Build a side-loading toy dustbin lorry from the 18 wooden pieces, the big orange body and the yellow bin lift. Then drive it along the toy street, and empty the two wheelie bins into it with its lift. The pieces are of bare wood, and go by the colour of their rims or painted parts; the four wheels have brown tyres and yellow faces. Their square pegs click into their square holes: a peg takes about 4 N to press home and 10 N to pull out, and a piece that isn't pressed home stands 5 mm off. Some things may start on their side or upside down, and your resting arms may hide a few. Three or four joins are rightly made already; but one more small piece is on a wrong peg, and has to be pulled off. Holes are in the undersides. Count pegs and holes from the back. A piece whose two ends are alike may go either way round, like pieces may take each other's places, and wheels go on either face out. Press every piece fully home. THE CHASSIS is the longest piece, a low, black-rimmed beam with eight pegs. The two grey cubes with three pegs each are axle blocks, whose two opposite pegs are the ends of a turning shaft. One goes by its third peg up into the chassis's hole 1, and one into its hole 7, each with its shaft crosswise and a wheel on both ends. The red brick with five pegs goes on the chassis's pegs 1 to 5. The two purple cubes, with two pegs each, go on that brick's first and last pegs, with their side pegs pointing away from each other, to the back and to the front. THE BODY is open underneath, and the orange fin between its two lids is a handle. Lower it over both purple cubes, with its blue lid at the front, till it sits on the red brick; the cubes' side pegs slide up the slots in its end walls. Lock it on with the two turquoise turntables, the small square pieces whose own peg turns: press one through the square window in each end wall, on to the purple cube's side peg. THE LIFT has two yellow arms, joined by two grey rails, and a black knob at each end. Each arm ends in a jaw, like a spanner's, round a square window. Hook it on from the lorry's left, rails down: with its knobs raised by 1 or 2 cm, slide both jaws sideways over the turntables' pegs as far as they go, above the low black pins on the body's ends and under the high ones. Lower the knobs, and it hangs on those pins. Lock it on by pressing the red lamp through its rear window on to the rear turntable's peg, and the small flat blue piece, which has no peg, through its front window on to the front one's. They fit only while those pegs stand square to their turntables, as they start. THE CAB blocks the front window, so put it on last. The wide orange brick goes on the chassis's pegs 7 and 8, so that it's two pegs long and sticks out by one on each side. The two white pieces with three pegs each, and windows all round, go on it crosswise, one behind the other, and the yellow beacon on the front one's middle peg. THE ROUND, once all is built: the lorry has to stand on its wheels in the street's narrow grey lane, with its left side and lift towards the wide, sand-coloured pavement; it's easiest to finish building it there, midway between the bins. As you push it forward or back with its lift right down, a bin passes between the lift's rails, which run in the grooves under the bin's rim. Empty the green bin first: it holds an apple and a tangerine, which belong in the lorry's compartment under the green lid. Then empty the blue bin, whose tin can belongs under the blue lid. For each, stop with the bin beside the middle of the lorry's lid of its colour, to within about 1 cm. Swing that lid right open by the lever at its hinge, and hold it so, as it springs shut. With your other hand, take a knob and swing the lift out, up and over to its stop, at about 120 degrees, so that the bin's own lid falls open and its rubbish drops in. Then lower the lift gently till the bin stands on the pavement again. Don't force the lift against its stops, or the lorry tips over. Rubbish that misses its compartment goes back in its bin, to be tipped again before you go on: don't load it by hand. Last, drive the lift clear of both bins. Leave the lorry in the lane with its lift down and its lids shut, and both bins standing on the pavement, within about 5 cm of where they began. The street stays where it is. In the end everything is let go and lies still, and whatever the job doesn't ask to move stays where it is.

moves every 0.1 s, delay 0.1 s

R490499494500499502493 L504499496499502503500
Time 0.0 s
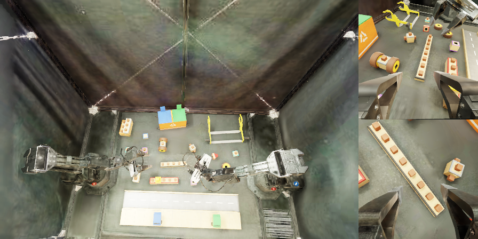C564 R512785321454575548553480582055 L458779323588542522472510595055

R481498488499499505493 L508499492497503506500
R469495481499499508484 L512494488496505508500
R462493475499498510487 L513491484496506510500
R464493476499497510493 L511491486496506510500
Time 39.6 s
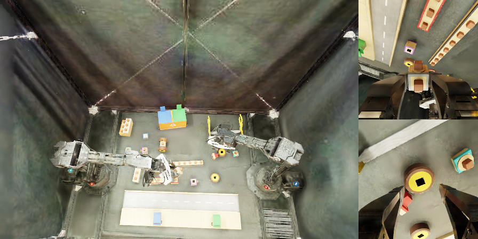C564 R560800342521598494593478470051 L495769305555584501536478409031

R501509499 L501495499
R505503499501499501500 L501496499
R504503499501499504500 L501495499
R502502500503499507500 L501495499
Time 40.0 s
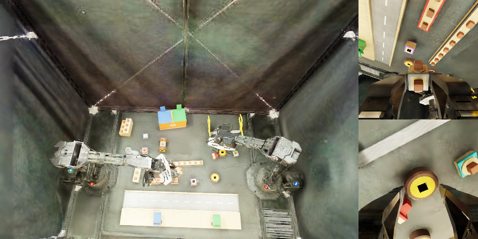C564 R561803341520598494593479470051 L495769305555584501536478409031

R500504501504499511500 L501495499
R499505501505499514500 L500496499
R498505501504499513500 L501495499
R497504501504499512500 L501495499
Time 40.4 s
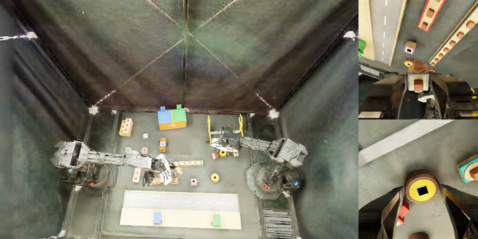C564 R562805341507600498595493469052 L495769305555584501536478409031

R498502501503499507500 L501494499
R498499501502499504500 L500496499
R498498500 L501496498
R498497500 L501496499
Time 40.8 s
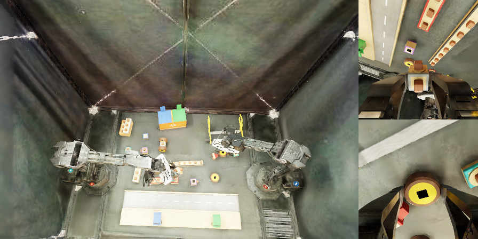C564 R562806341501600500595499469052 L495769305555584501536478409031

R498498500500499501460 L501496499
R498498500500499501460 L501495499
R499498500501499501460 L501495499
R499498501501499501460 L501496499
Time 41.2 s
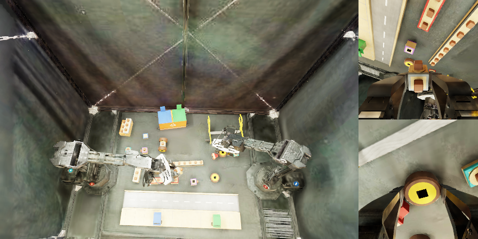C564 R561806341501600500595499469051 L495769305555584501536478409031

R500499500500499501460 L501494499
R496486501 L501495499
R494474501501499502490 L500496499
R485465495500497508490 L501496499
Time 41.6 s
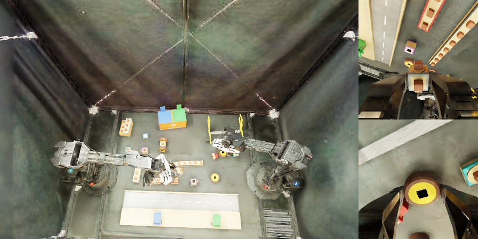C564 R562802340501600500595499469051 L495769305555584501536478409031

R475462488499497513490 L501495499
R469465479497496518490 L501496499
R466468474496495520490 L501496498
R464469471496495521490 L501496499
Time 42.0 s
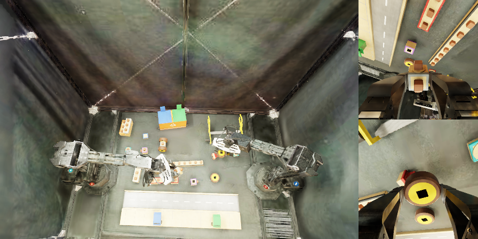C564 R553791335483598496595515472051 L495769305555584501536478409031

R464469471495496522490 L501495499
R465469470495495522490 L501495499
R465469471495495522490 L501496499
R464469471495496522490 L501495499
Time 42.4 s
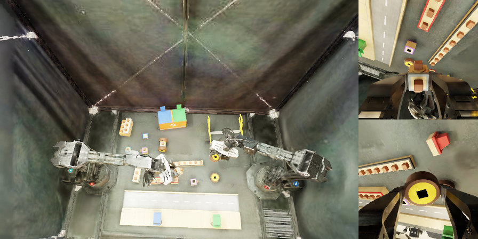C564 R541780325458590489589538474051 L495769305555584501536478409031

R465469470495496521490 L501495499
R465468470495496521490 L501496499
R465469470495496521490 L500498499
R466468470495496522490 L501499499
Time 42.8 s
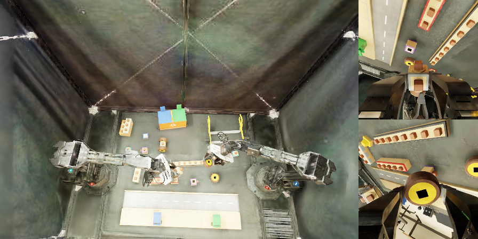C564 R530770315438576482578558475051 L495768304555583501536477409031

R466468470495496522490
R466469470494496521490
R466470471494496520490
R470479476495497516490
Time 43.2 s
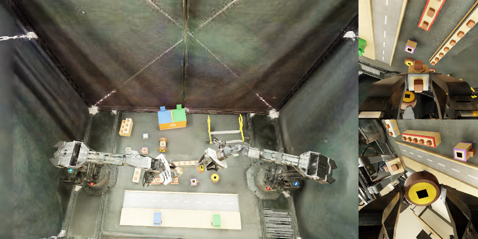C564 R518759305422556474562574475051 L495768304555583501536477409031

R474484483496498512490 L501498499
R478488489497499509490
R481488492498499508490
R486491494499499506490
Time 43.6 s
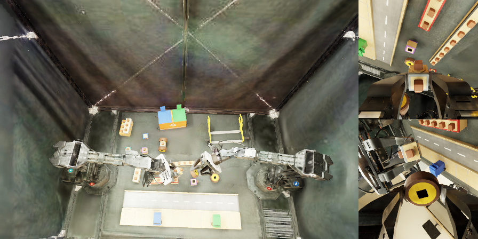C564 R512756301416546471553580473051 L495768304555583501535477409031

R488495496500499504490
R488497497 L501498500
R488500497
R487499497
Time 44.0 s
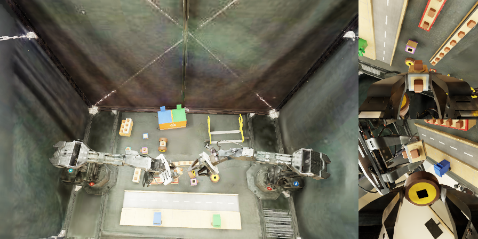C564 R509757301415544471552581472051 L495768304555583501535477409031

R487500497
R488499497501498503490
R490497497501498503490
R493495497
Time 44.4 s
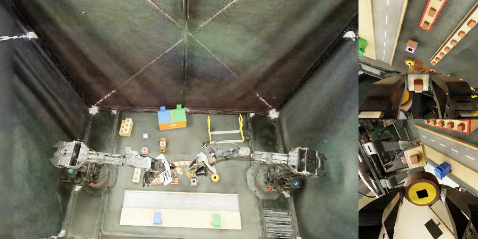C564 R507758301415544471551581472051 L496768304555583501535477409031

R494494497
R495494496
R495495497
R495494497
R495495497
R495495497
R495494496
R495494498
R495494497
R496495497
R496494497
R496494497
R495494497
R496495497
R496495497
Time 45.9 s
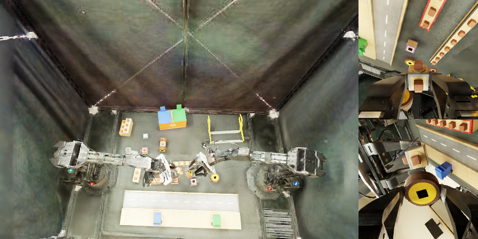C564 R506758301415543471551581472051 L496768304555583501535477409031

R497496497
R497497497
R496497498
R497496498
R497497498
R497496498
R497496498
R497496497
R497497498
R495498506
R493500511501500501490
R492501518
R493503520
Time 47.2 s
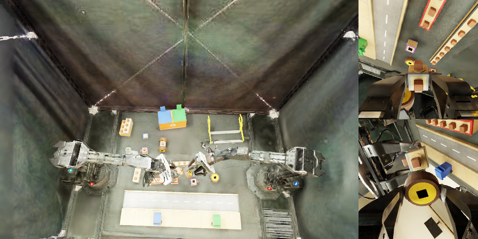C564 R505759303415544471551581472051 L496768304555583501535477409031

R491501516
R490501511501500501490
R490500503
R491500498
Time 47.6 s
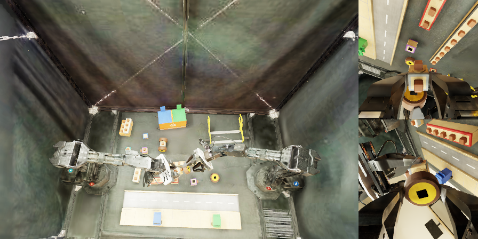C564 R503761307415544471552581472051 L496768304555583501535477409031

R491498496 L501497502
R492499495501499501490 L504493506500499498490
R494499500 L505493501500500497490
R494497507501501501490 L505494497500501497490
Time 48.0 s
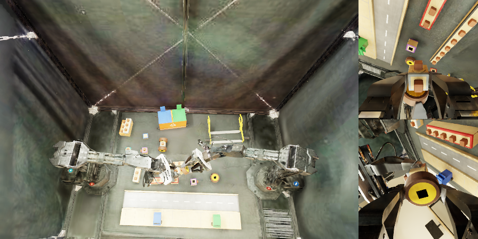C564 R502762306415544471552581472051 L496768304555583500535477409031

R492496512 L505494495500502497490
R491496516501503501490 L505496493
R491493511500502502490 L504498496500501498490
R491491507 L503502499
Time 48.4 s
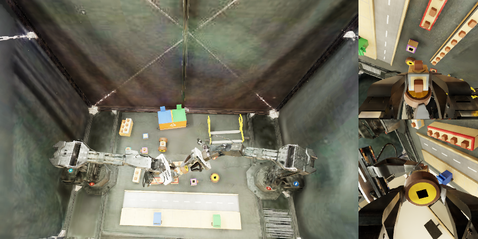C564 R501762307415544471552581472051 L496768304555584500535477409031

R490487502500502503490 L503502502500500499490
R491484496500500503490 L502505504500499500490
R492488497 L500505501
R492489499 L501504497501501501490
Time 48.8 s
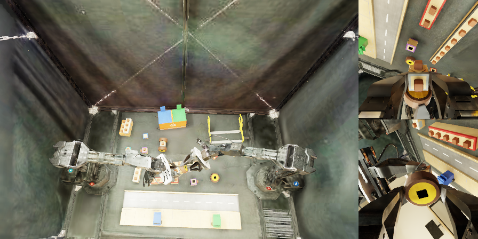C564 R500761308415545471552581472051 L496768304556583500536476410031

R494493499499496499490 L502500500501501500490
R495498501499493494490 L502496501500500498490
R495499496499490493490 L504494506
R494500493500489494490 L506492508501498497490
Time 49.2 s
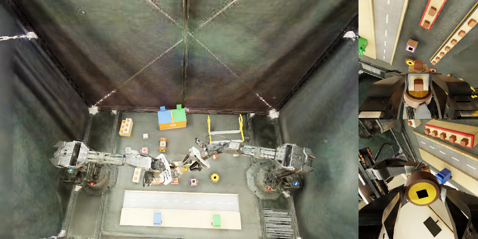C564 R500762307420549465559576473051 L496768304556583500535476409031

R495501492498491498490 L507491509501498496490
R497504490496492502490 L507489510501498496490
R496503489498493499490 L507489511501498496490
R495501488501494494490 L508488512501498495490
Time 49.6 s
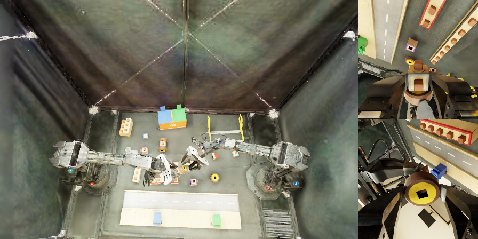C564 R499762307424549458562575475051 L496767304556583500535477409031

R496500487503495494490 L509488512501498495490
R497500486505499498490 L509487511501498495490
R498500485506503500490 L509487511502498495490
R499502487502501502490 L509487511501498495490
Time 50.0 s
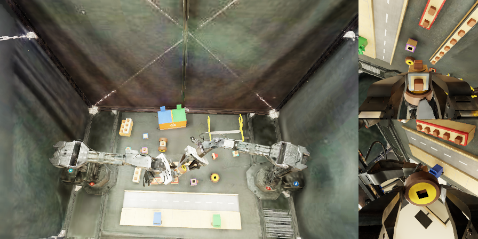C564 R499762307426555462565573478051 L496768305555583501536477409031

R499503489498498503490 L510486510501498494490
R499503489497497503490 L509487510501498494490
R498503489498497501490 L509486511500497494490
R499504489 L509488511501498495490
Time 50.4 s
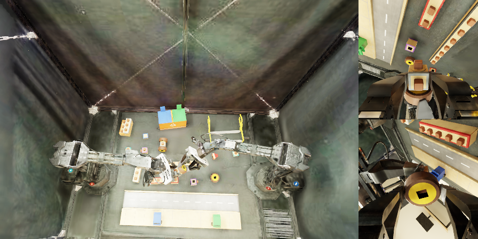C564 R499762307424552461563574477051 L496768305555583500535477409031

R499505489 L509488511501498495490
R499504489 L509487511501498494490
R499504487499497500490 L509487512501498495490
R499504488 L509487511501498495490
R499504488 L510486511501498494490
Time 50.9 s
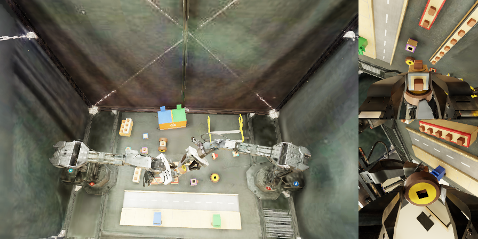C564 R499762307424552461563574477051 L496768304555583500536477410031

R499503489 L509487512501498494490
R499503489 L509487511501498495490
R499502489 L509486511501498494490
R499503489 L509487511502498494490
R499504489 L509487511501498495490
R498503489 L509488511501498495490
R499503488 L509487511501498495490
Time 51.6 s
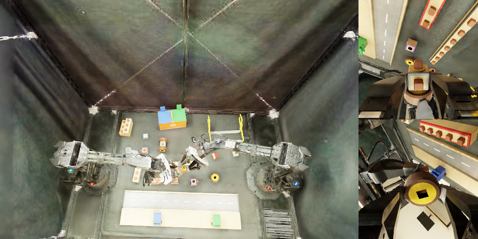C564 R499762307424552461563574476051 L496768304555583500536477410031

R499498495500499500490 L503497505501500498490
R499493503500501501490 L497507497500501502490
R499493502500500501514 L499505498499497502490
R499493500 L501503500498494503490
R499492500 L501503500497488505490
R499494500 L501502499496484506490
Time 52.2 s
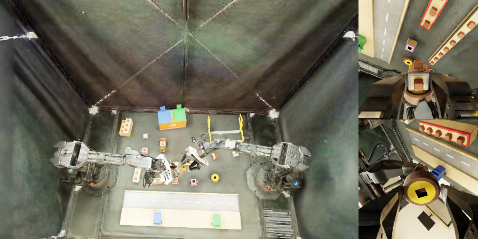C564 R499762307424552461563574476054 L496768305553585503544475414031

R499495499 L500503499496483507490
R499494499 L500503500495483507490
R507490505 L501503500496482506490
R516484508 L500504500497481506490
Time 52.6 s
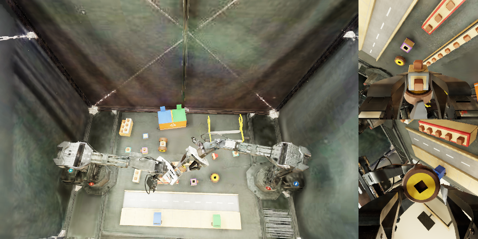C564 R499762307424552460563574476054 L496768305545589508565474428031

R524487510502501497500 L501503500498481505490
R527494508504501493500 L501504499498481504490
R526503501507500488500 L500504499499481504490
R524509497508499485500 L501503499499481503490
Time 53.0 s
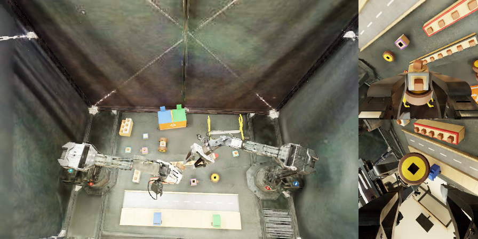C564 R508760310428559463569569477054 L495768306537591516582475449031

R524515495509499483500 L500503499500481503490
R522514495509499483500 L501502499501481502490
R522514495509499483500 L501503499502480501490
R522514496510499483500 L501503499502480500490
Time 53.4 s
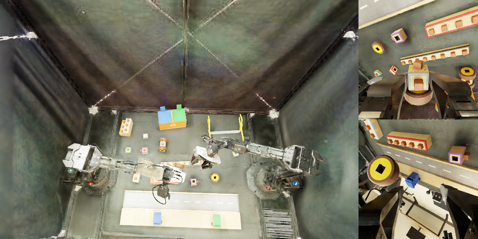C564 R517767309445578469583552482054 L495769306530592525594477473031

R521514496510498482500 L501502499503481499490
R521515496509498482500 L501502498503481498490
R521516497509498482500 L501501500503481497490
R521517498509499481500 L501502499504481497490
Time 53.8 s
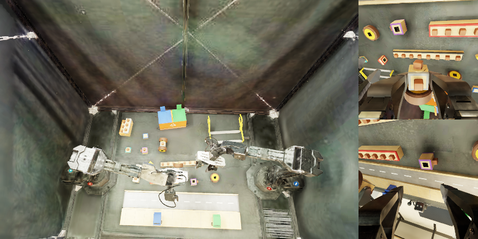C564 R526773307465591477594532486054 L495769307524591534597475498031

R520518497509499481500 L501501500504481496490
R521517497508499481500 L501501499505481495490
R521517497508499482500 L502501500505482494490
R521517498509499482500 L501501500506483494490
